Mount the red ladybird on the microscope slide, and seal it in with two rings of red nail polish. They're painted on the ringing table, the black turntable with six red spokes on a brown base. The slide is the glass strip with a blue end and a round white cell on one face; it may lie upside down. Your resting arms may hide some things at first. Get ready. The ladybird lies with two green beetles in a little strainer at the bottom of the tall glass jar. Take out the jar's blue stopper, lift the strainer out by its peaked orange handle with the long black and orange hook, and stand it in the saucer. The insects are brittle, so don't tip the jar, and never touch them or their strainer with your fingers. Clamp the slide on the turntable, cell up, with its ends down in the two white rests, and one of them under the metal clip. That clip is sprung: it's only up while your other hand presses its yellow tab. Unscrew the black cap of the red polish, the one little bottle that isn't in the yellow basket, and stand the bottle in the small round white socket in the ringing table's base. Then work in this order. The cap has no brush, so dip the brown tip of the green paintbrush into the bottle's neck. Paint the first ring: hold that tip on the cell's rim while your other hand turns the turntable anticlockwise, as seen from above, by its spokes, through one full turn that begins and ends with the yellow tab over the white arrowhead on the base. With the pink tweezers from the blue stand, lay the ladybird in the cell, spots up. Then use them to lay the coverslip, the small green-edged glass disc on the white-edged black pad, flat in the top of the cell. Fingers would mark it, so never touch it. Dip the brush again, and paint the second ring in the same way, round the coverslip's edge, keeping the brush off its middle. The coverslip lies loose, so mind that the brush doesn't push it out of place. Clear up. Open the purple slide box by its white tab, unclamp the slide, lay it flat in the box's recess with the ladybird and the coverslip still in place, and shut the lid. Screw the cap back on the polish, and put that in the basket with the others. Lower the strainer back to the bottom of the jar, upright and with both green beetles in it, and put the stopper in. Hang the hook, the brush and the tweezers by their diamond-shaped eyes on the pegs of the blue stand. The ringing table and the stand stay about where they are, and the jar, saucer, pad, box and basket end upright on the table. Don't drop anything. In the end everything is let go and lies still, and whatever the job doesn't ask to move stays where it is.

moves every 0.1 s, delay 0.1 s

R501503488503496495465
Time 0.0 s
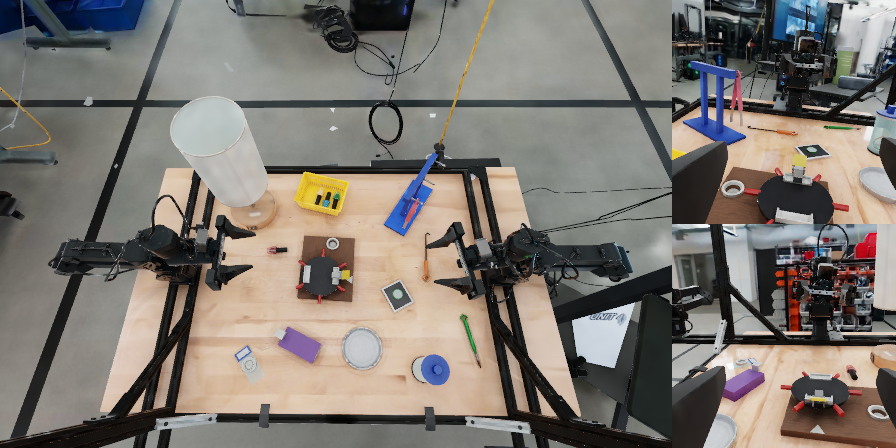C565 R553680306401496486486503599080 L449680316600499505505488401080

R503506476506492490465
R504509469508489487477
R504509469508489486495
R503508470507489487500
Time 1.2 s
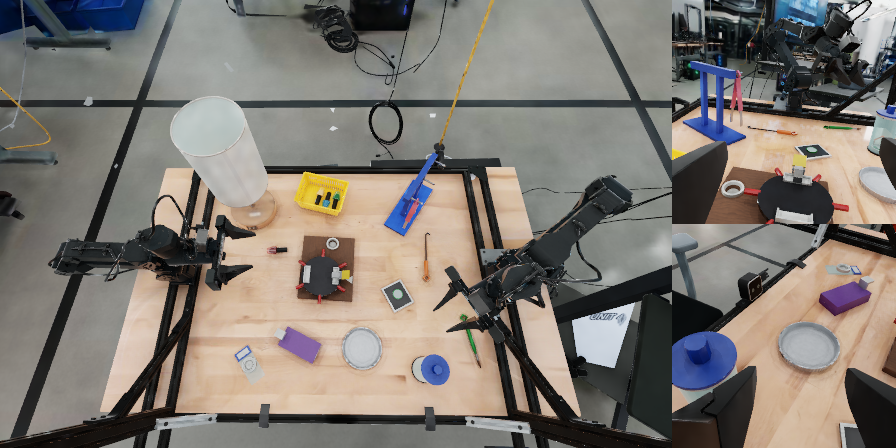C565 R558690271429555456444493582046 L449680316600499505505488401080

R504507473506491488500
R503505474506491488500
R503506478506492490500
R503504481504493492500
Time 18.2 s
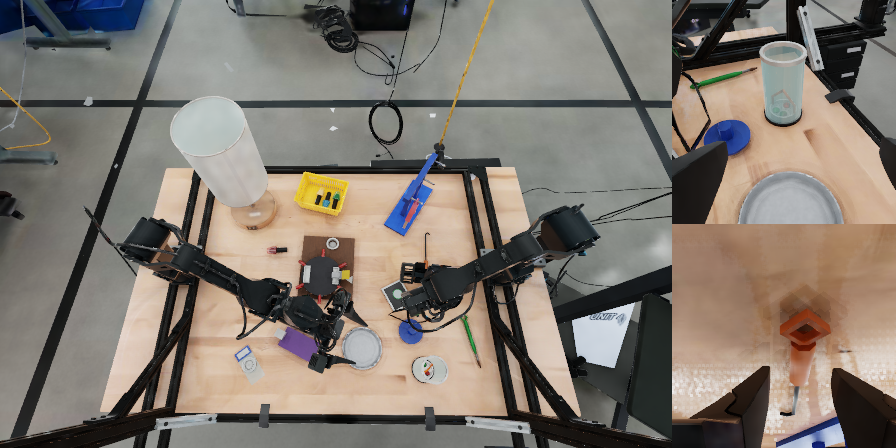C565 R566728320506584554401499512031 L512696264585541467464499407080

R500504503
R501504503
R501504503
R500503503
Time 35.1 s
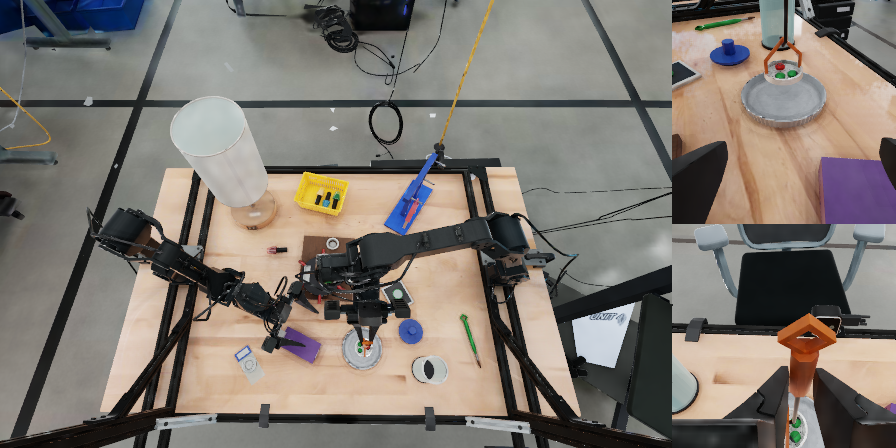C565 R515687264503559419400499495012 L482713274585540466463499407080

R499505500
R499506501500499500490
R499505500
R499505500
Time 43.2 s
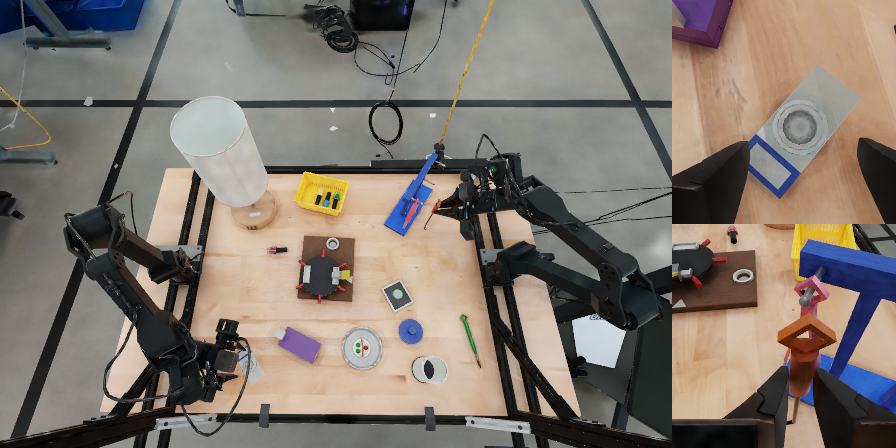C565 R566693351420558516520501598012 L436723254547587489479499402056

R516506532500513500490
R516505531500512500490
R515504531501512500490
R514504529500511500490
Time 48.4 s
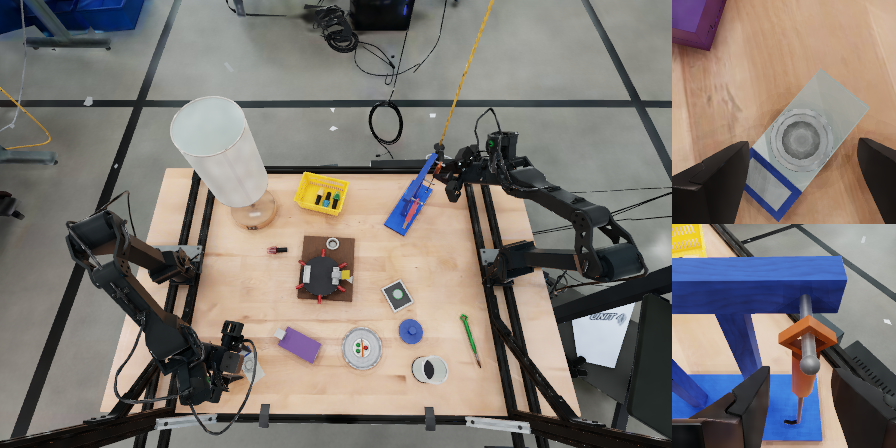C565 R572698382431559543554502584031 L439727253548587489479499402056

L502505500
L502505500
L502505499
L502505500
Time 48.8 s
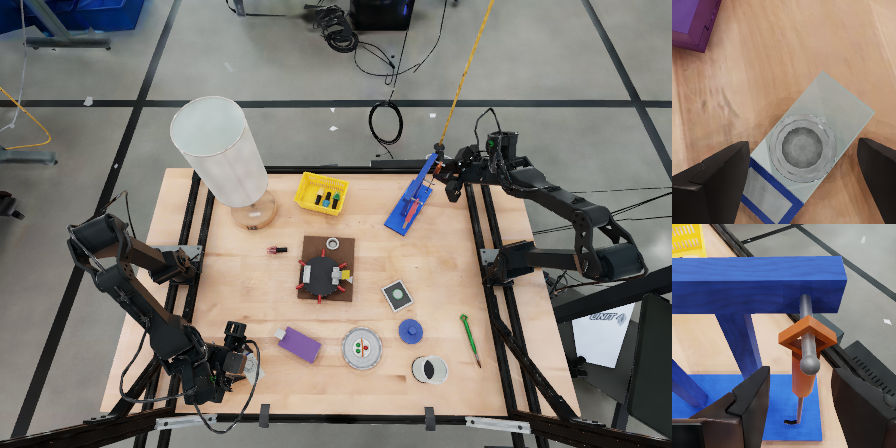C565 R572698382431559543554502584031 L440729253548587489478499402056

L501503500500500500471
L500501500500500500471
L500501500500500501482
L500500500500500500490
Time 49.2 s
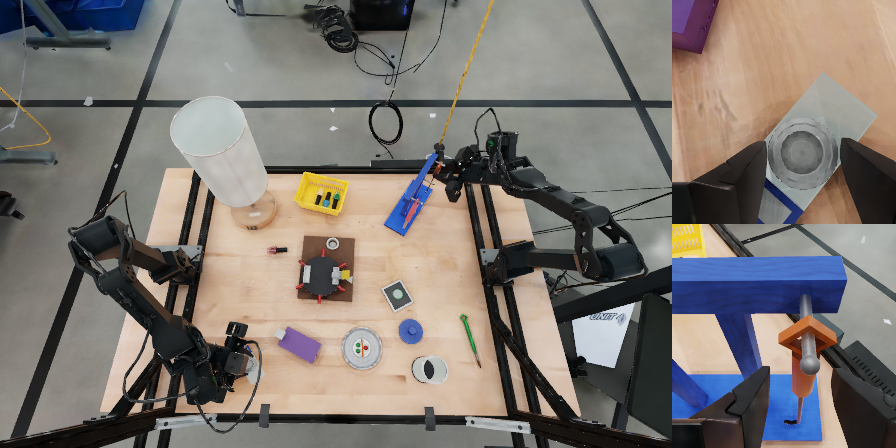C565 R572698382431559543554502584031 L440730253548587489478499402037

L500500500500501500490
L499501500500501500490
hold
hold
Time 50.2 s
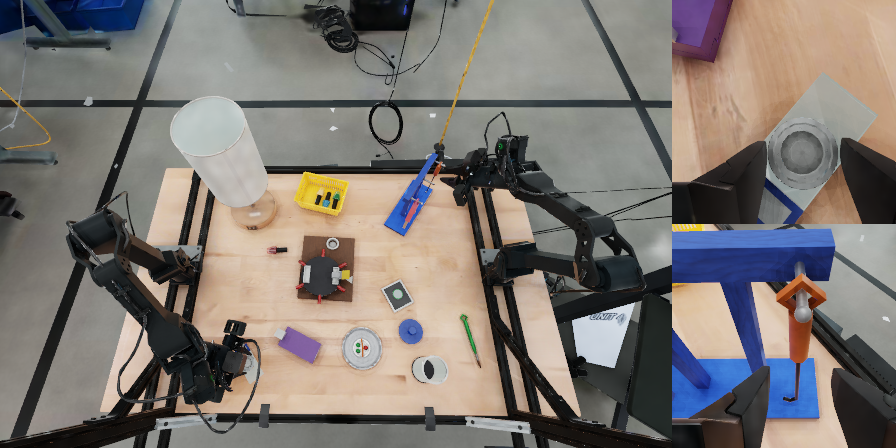C565 R579699375431559542553502585031 L442722256547588491481500402037

R510504471499497498500 L513479518499492500490
R504504471499496498500 L514482520499491499490
R499504467499495498500 L517483524500490499490
R496506463499494497500 L519482527500489500490
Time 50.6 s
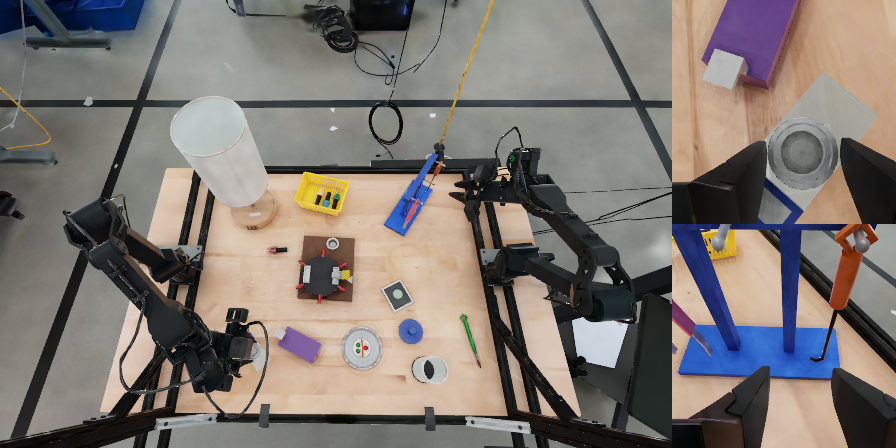C565 R581700364431561538549502587031 L447715264548588496492500400037

R498504478500497498500 L512487516500493500490
R496503484500498499500 L513490517499493499490
R494503483499497499500 L517489522499490499490
R493504479498496498500 L522486529500487499490
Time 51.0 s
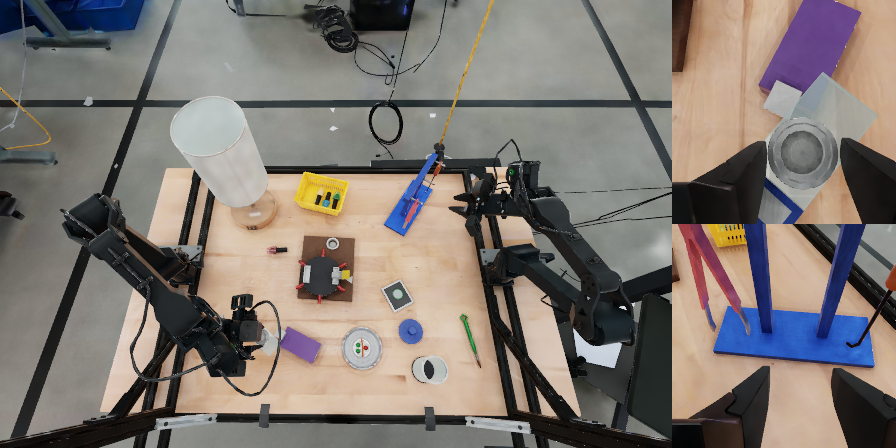C565 R579701355430563534544501590031 L453711272548587502505499400037

R497503487 L513491518500493500490
R492504483500497498469 L512493517500493500490
R486505473499496497469 L516493522499491499490
R483506469498495497481 L519493527500489499490
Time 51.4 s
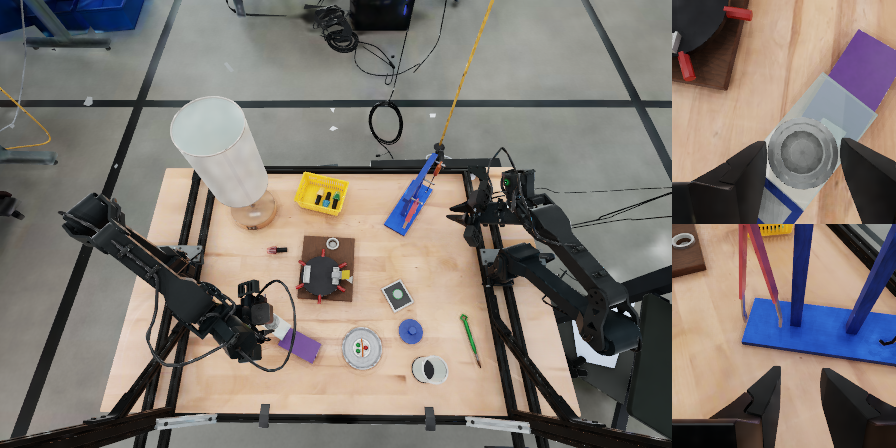C565 R575703346430566529539500592000 L459708281548588508518500402037

R480505471499495497500 L516496522500490500490
R477505472500494497500 L514497517500492500490
R475505473500495497500 L512498516500493499490
R484503483500497499500 L509498511500495499490
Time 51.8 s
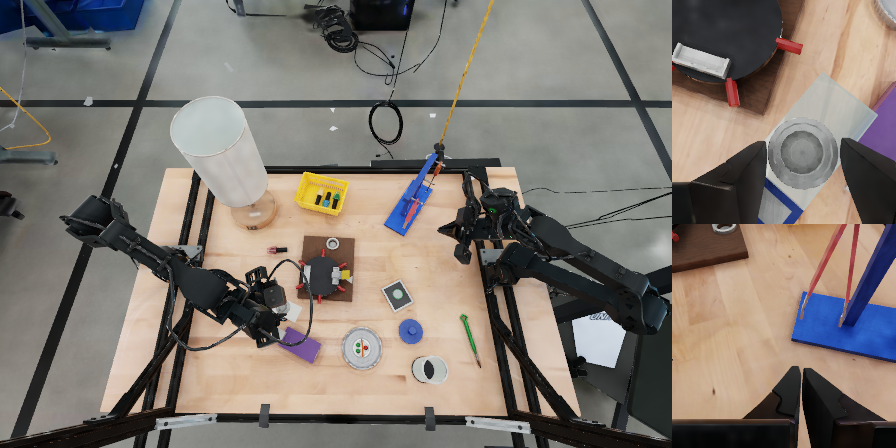C565 R567704335430568524532499595000 L465707289546587514529500404037

R481502485500497499500 L512500516499493500490
R475504482499496498500 L517501522499491500490
R470503479499496498500 L520502528500488499490
R480501487 L513501518500492499490
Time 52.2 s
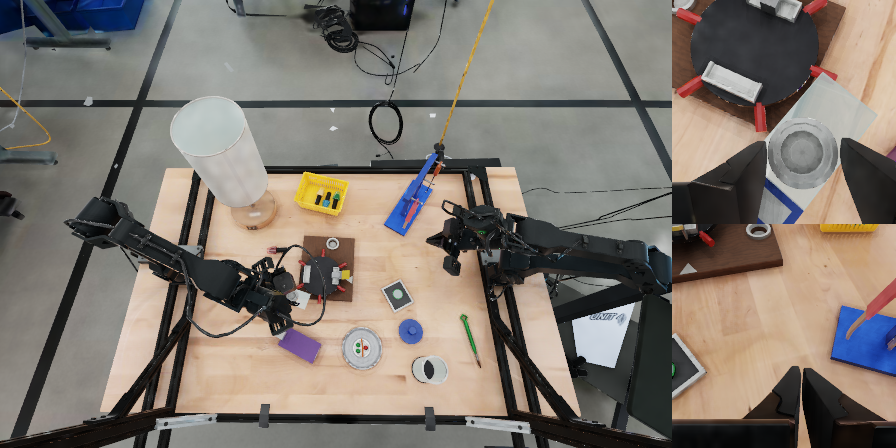C565 R558705328431569520527499596000 L471708297544588519540500408037

R478502487500497499500 L513504518500492499490
R472503486500496498500 L518506522500491499490
R466501483500495499500 L521508528500489499490
R478502489499497499500 L514504518500492499490
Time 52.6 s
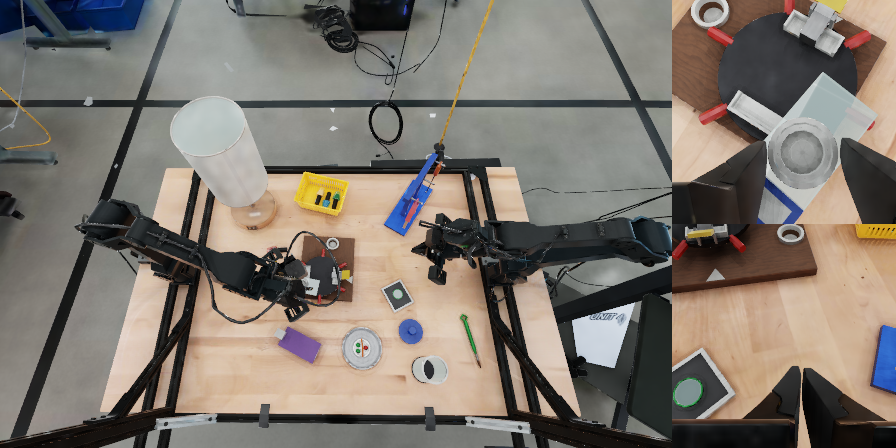C565 R546707322432572515521499598000 L477711306542587526553500415037

R477502490499497499500 L510504513500494500490
R471503489500497498500 L510505512500494500490
R465502486500496498500 L511507516500494500490
R476502491500497499500 L509504510499496499490
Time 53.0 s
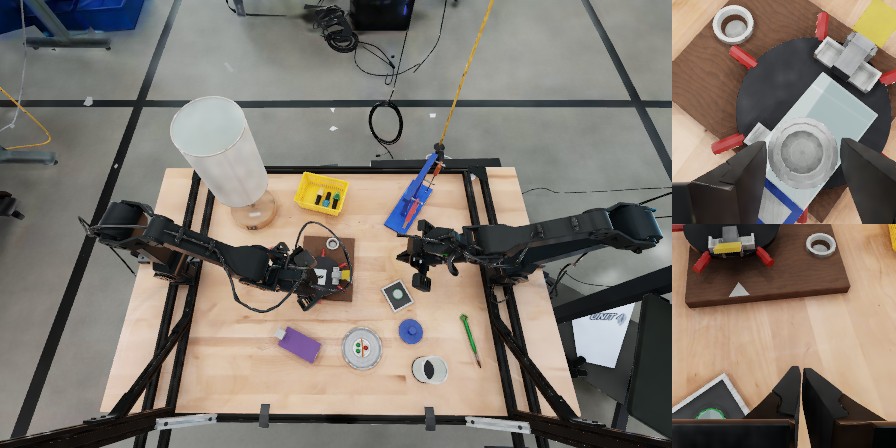C565 R536708317433574512517499599000 L481713311539587529559500419037

R476502492499497499500 L504501504
R470503491499497498500
R464501489499496499500
R476501492
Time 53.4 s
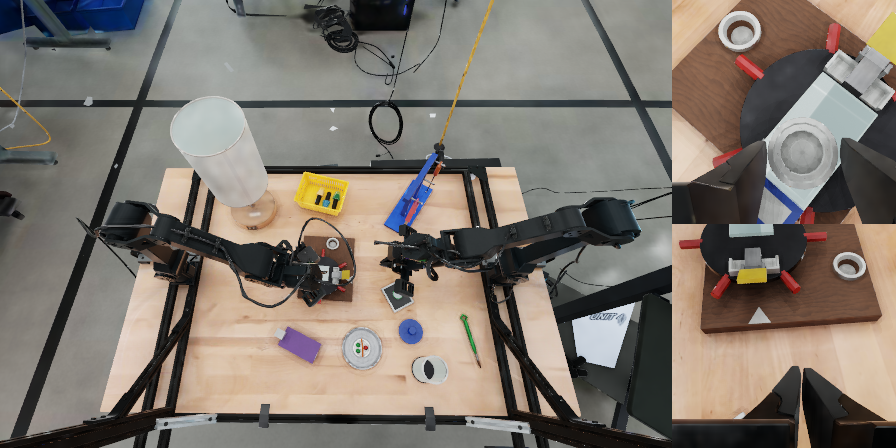C565 R525709314435575509513500599000 L481714312539587529560499420037

R475501493500497499500
R472502494500497498500
R472501495
R478502495500498499500
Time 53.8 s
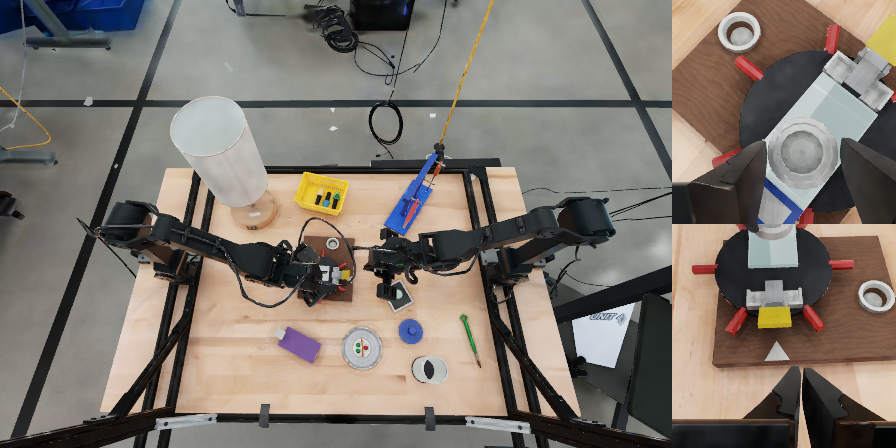C565 R514710311435576506509500600000 L482714312539587529560499420037

R485501496
R488501498
R488501498500499499500
R489500498
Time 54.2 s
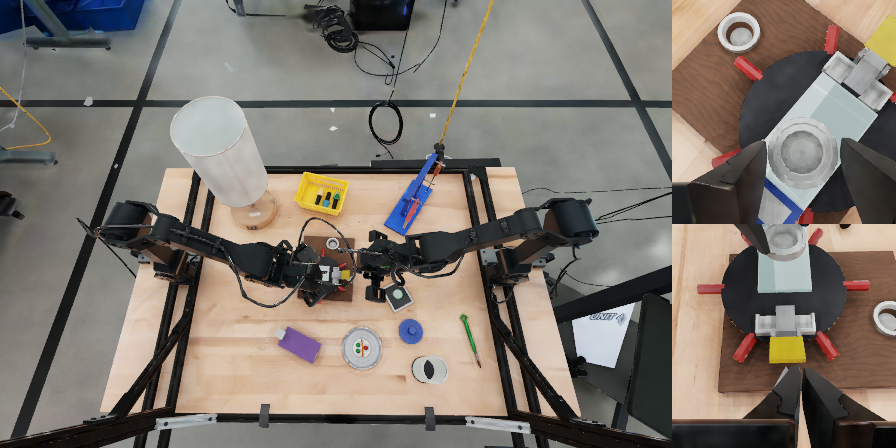C565 R509710311436577506508499600000 L482714312539587529560499420037

R492500498499499500500
R493500498
R494501499
R494500500500499500500
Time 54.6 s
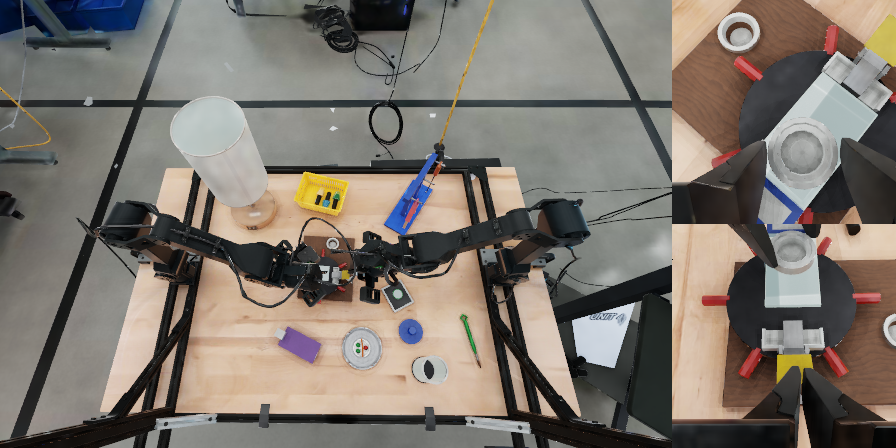C565 R506710310436577504507501600000 L482714312539587529560499420037

R495501499
R495500499
R496500499
R498500500
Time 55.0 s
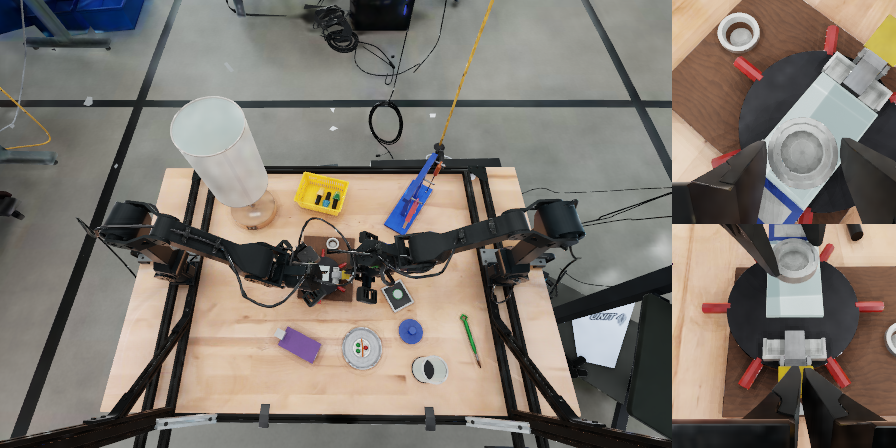C565 R504710310436577504506500600000 L482714312539587529560499420037

hold
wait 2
R501509499
R503519498
R503521499 L501505500
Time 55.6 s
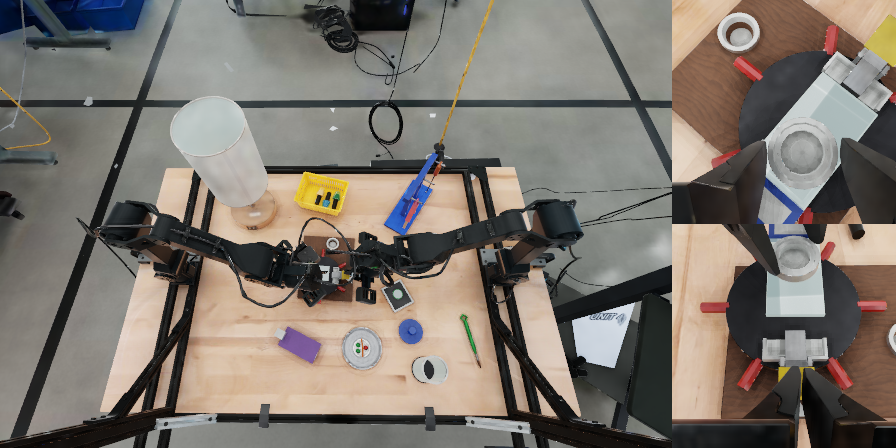C565 R505715310436577504506500600000 L482714312540587529560499420037

R503517500 L502509499501500500490
R502511500 L501507500
R502506500 L504504500
R501502501 L507502500
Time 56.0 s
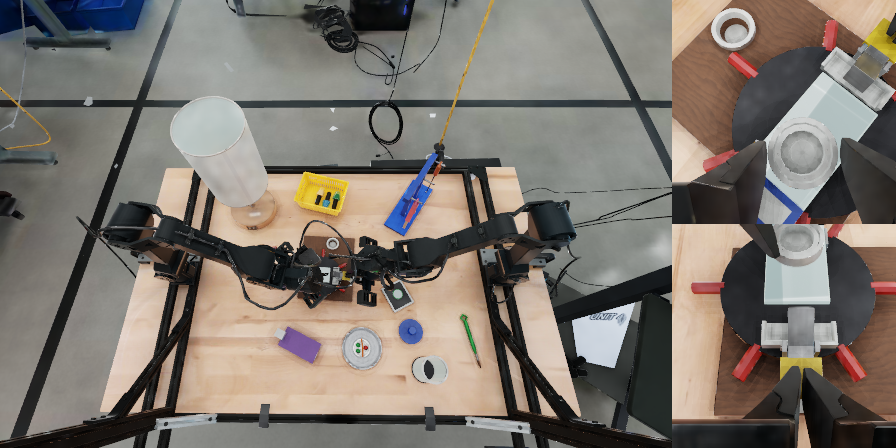C565 R505718309435576503506501600000 L483716312539587529560500420037

L508502500
R501502500 L507501500
L506501500
R501502500 L505500500
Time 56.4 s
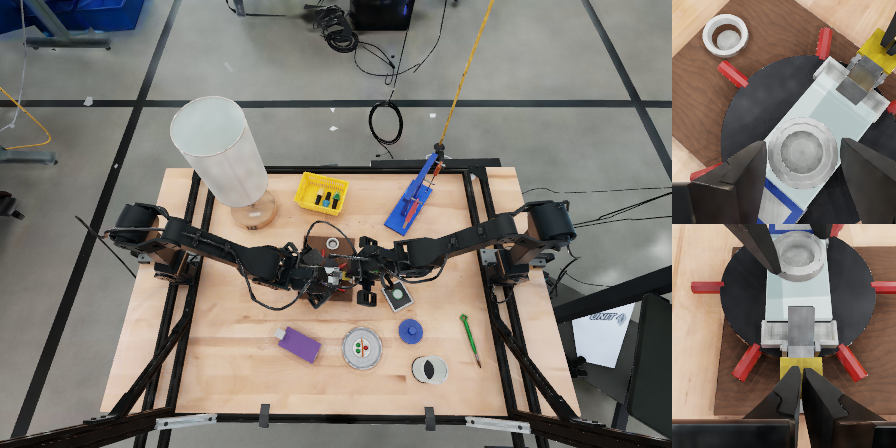C565 R505718309435576503506501600000 L486717312540587529560499420037

R501502501 L505500500
L505501500
L504500500
L502500501
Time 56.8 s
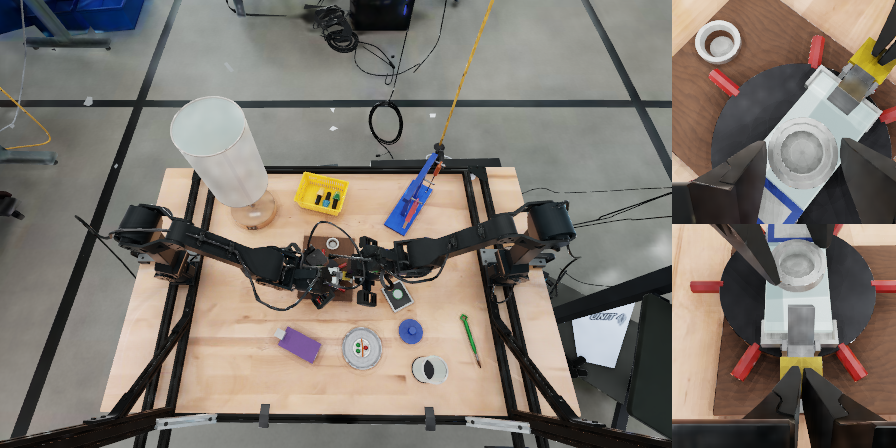C565 R505718309436576503506501600000 L487717312540587529560499420037

hold
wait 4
L501502500
L501504500500501500490
L500503501
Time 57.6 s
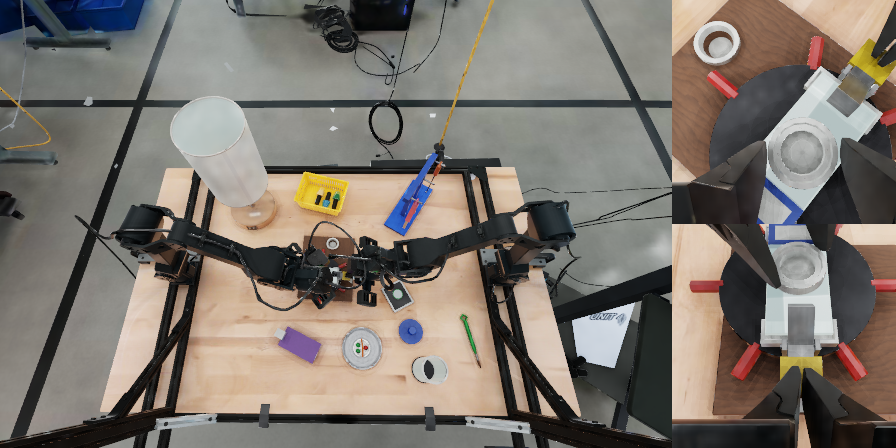C565 R505718309436576503506501600000 L488717312540587529560500420037

L500503501
L500504500
L500503500500500500514
L500502500500500500511
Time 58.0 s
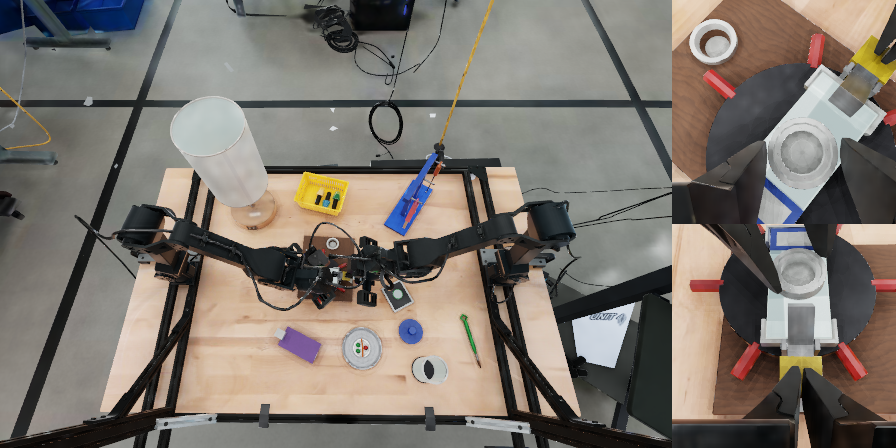C565 R505718309436577503506501600000 L488718312540587529559500420039

L500501500500500500508
hold
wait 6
R499494500 L496490498
R499489499500500499500 L492480495
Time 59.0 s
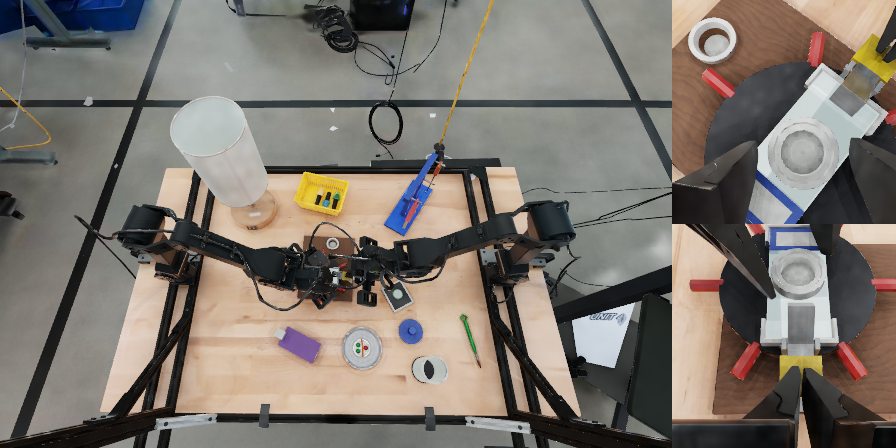C565 R505718309436577503506500600000 L487718312540587529559500419047

R499484499 L489474495500502501500
R499483499 L486475496500504503500
R499481502498505501534 L478479501500509507500
R498476505495508503534 L472483503499513509500
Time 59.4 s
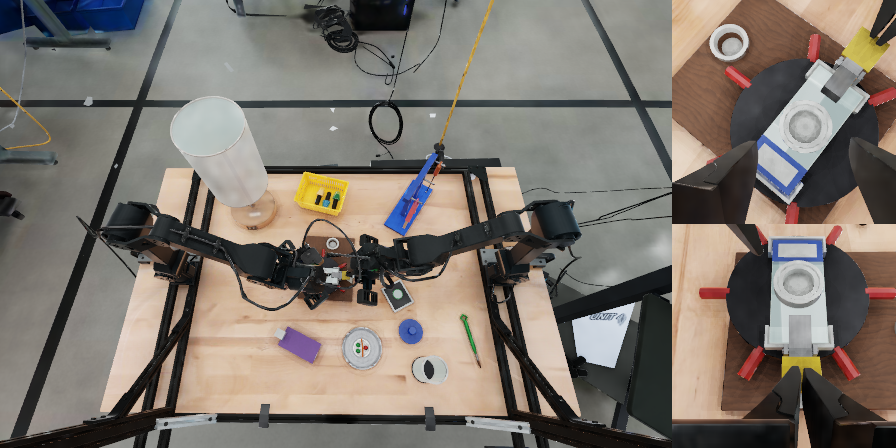C565 R505711310437578504510502599017 L480707311536590526552503415047

R496482508492512504526 L470492508499514509500
R495489510491514505507 L471498510499513507500
R495494510491513504500 L472506515498512505500
R495495508492511504500 L471510517498512504500
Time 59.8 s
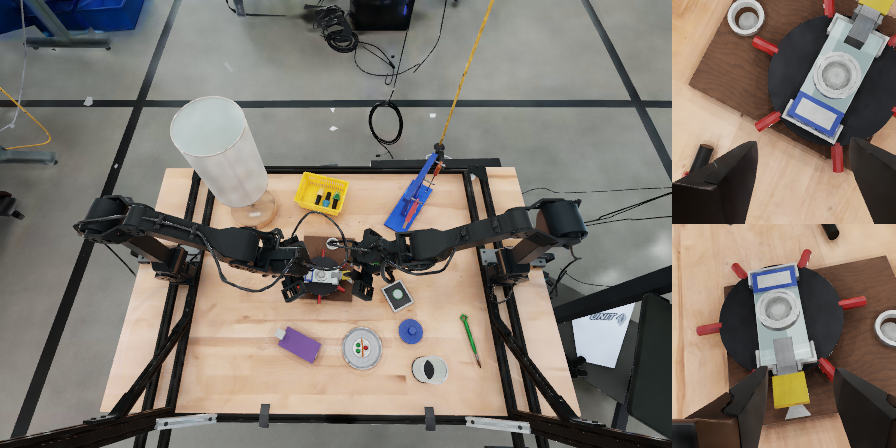C565 R504707313435575507525513596033 L469706314532593518537505407047

R496495506494509503500 L474511516498511503500
R496495506494509503500 L477514516498510502500
R496496507494509503500 L477518519499510502500
R495495508494509504500 L478518519499509501500
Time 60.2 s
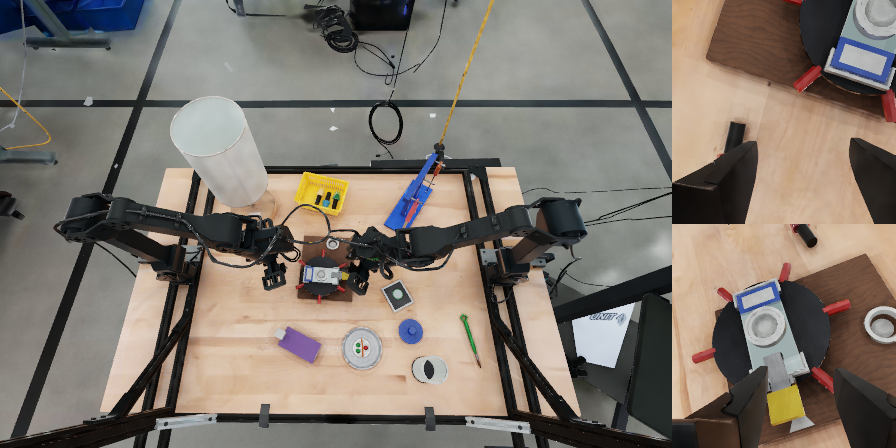C565 R503706315433574509537522590033 L459712322530595510524503403047

R495494507494509504500 L480519519499509500500
R496495507494509503500 L481521521499508500500
R496495506494509503500 L483520520499507500500
R495495508493511504500 L484519518499506500500
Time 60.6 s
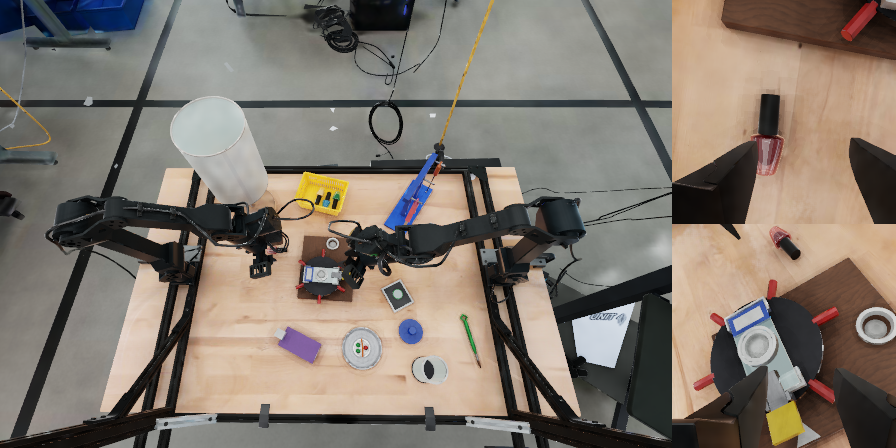C565 R501705318432572511547531583033 L451720330531595505512501401047

R495494510491513504500 L486517516499506499500
R496495507494509503500 L492511510500504499500
R496495506495508503500 L498504503
R495495507493510503500 L500500500
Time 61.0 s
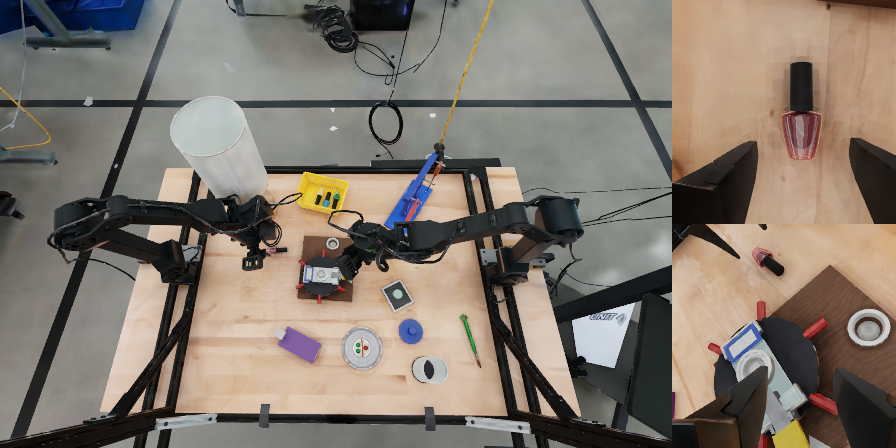C565 R500704321431571514556540573033 L448724333533594502506500400047

R494494509490514504500
R494494511490515505500
R495494511491514505500
R495494510492513504500
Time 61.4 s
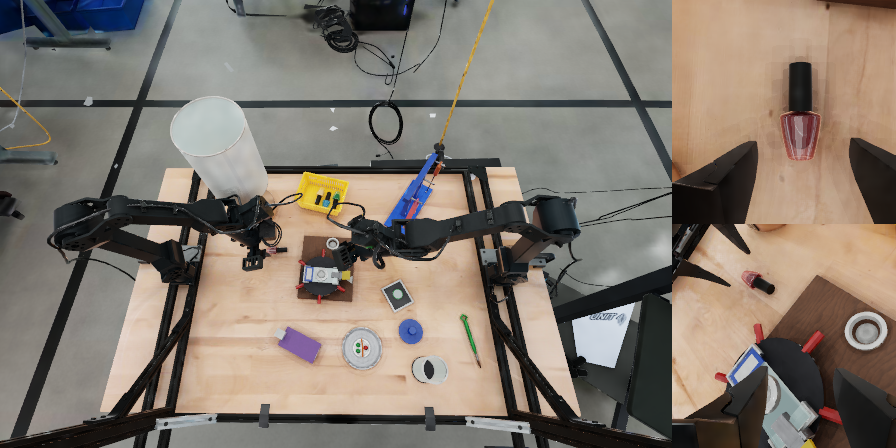C565 R498703325430569519566552554033 L447724333532595502506500400047

R495494509492512504500
R496495508493510503500
R497495507494509503500
R497495505496506503500
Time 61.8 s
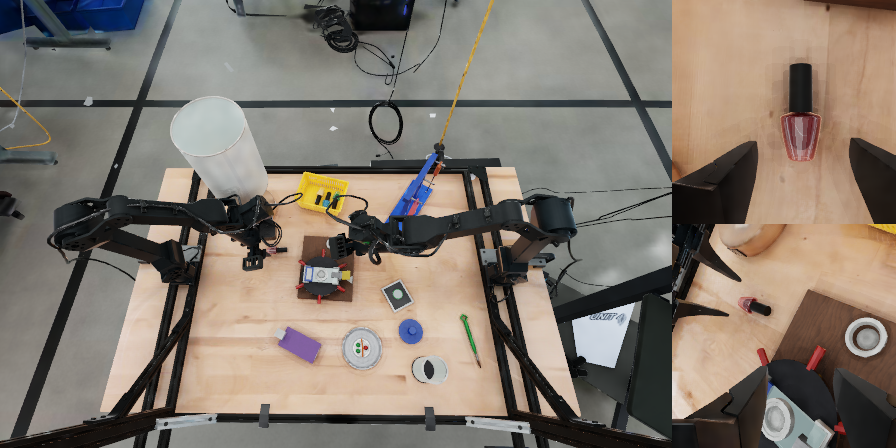C565 R496701328431569523571559537033 L448724334533595502507500400047

R497496504496505502500
R497496505496506502500
R497496504496506502500
R497497505496506502500
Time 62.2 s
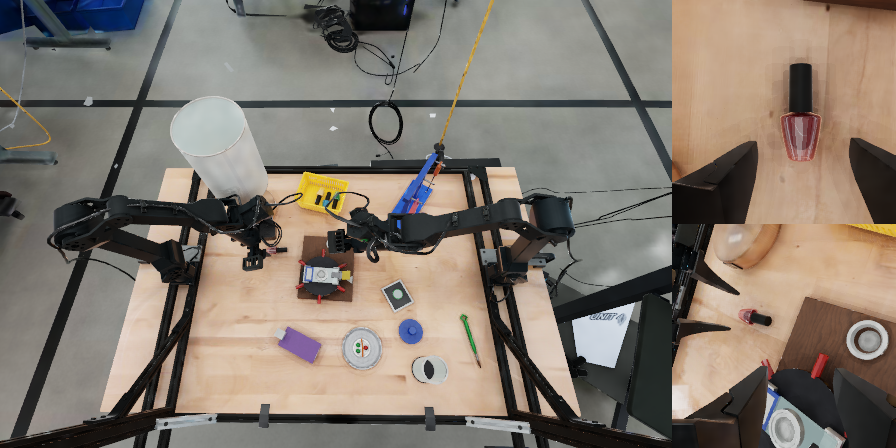C565 R496701330431569524573562529033 L447724334533595502507500400047

R497497503498504502500
R498497501
hold
R499498500
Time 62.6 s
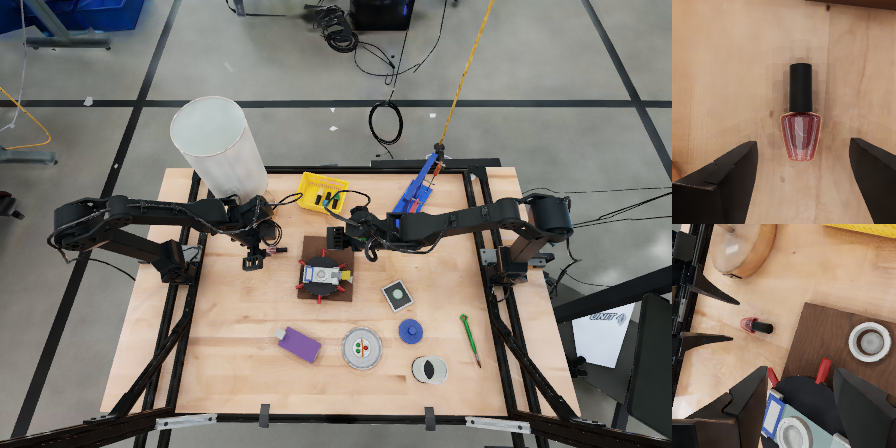C565 R495700330431568525573564525033 L447724334533595502507500400047

hold
R499498500
hold
R499498500
R499498500
R499498500
R499498500
R500498501
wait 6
L503505500
L503511500
L503511500
L502507500
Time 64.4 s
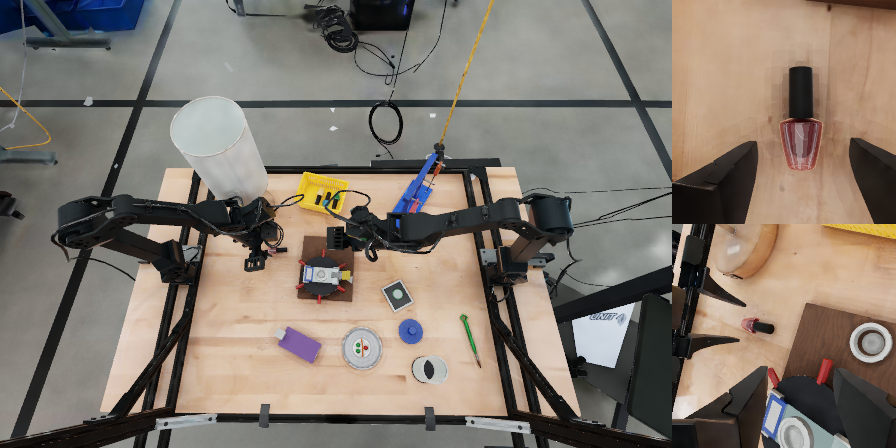C565 R495700331431568525573564526033 L449727334533594502506500400047

L502506500
L502506500
L501506500
L501505500
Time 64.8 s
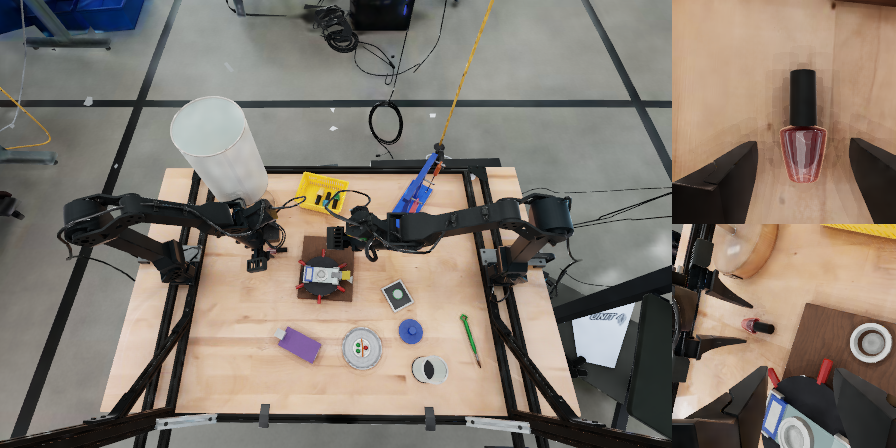C565 R495700331431568525573564526033 L449729334533594502506500400047

L501505500
L501506499
L501505499
L501502500500500500464
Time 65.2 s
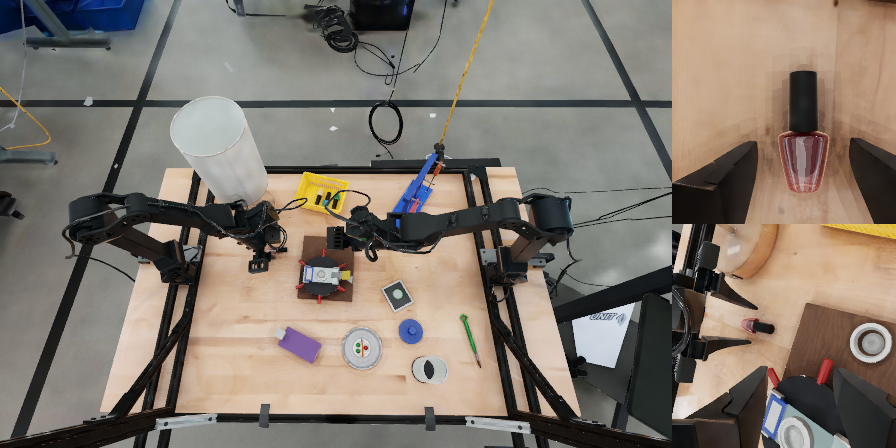C565 R495700331431568525573564526033 L450731333533594502506500400047

L500501500500500500464
L499501500500500500476
L500500500500500500487
L499501500499500501487
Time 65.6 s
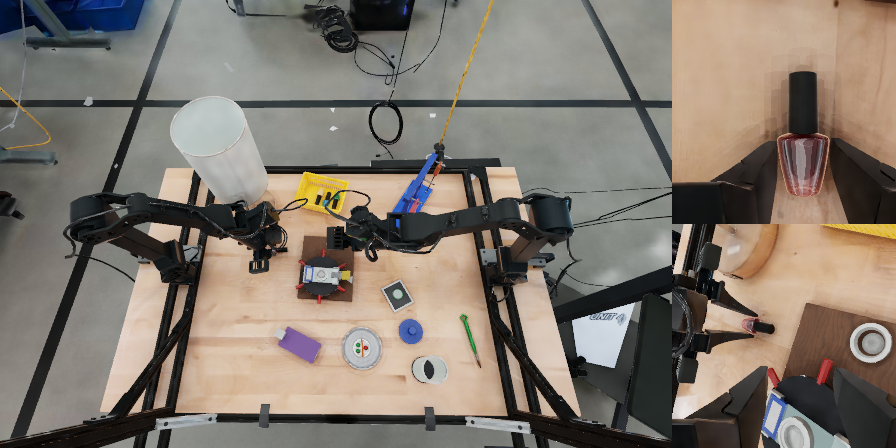C565 R495700331431568525573564526033 L450731334533594502506500400026

L499501500499500501487
hold
hold
hold
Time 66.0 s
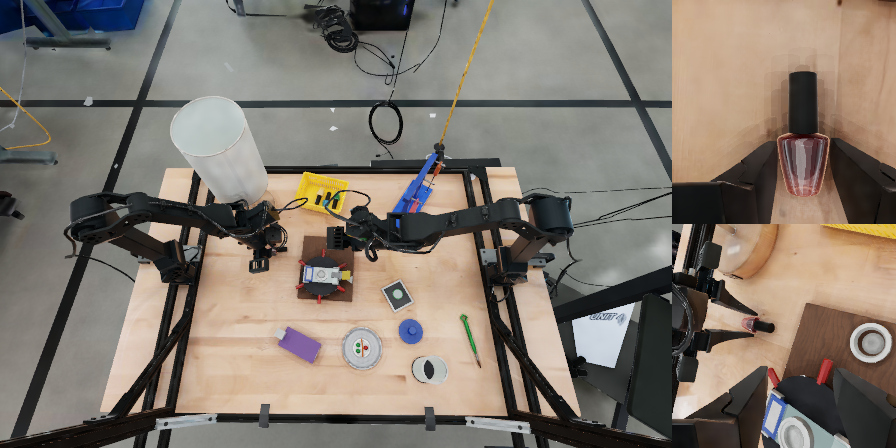C565 R495700331431568525573564526033 L450731334533595502507500400026

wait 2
L500486499500500499490
L500472498
L508468487501500492490
L515473475501500486490
L518479470501500482490
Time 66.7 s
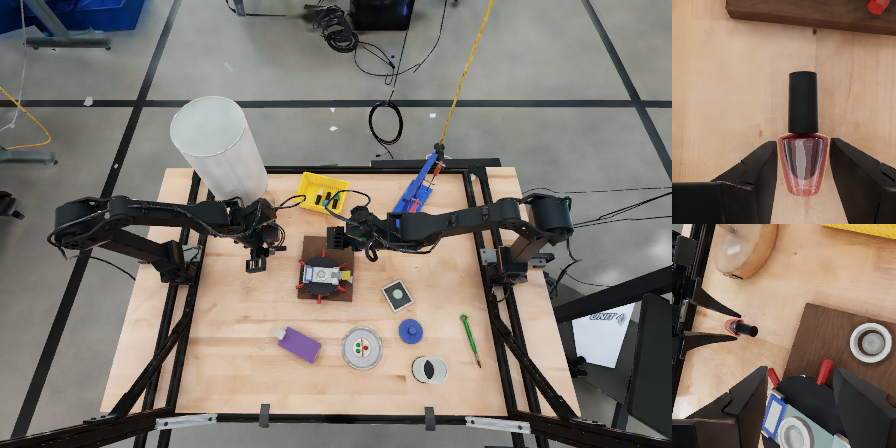C565 R495700331431568525573564526033 L453720328541591502506500400026

L518482471500499482490
L513488480500499487490
L515488480500500489490
L518485477501501487490
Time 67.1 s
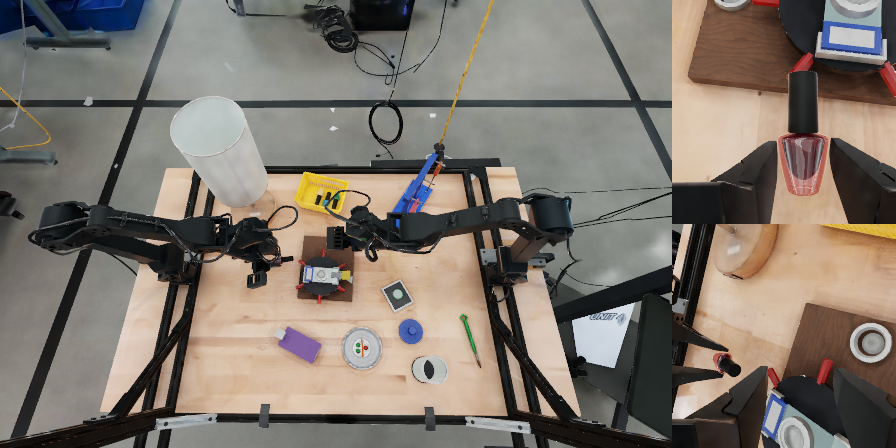C565 R495700331431568525573564526033 L459715319557582503506500400026

L519485475501500487490
L521485478500500487490
L525484478500501486490
L524485480500501487490
